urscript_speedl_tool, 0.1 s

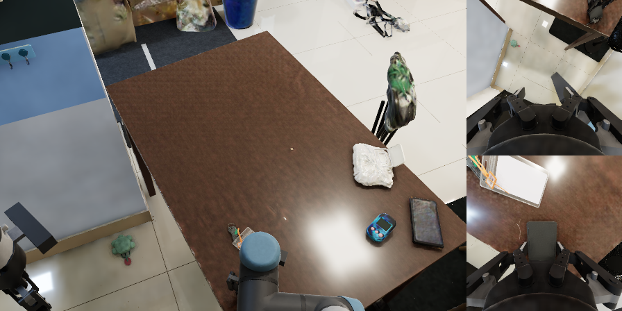R 52 950 290, 1 100 0, 92 -1 -38, 62. L -355 665 215, -2 100 -2, 77 0 -64, 85. Camera 967, 0 79 61, 100 0 0

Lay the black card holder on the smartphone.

speedl(in_tool([0.001, 0.000, -0.058, 0.00, 0.00, 0.00]), a=5) # right
rq_move(190) # right
speedl(in_tool([0.000, 0.000, 0.000, 0.00, 0.00, 0.00]), a=5) # left
rq_move(0) # left
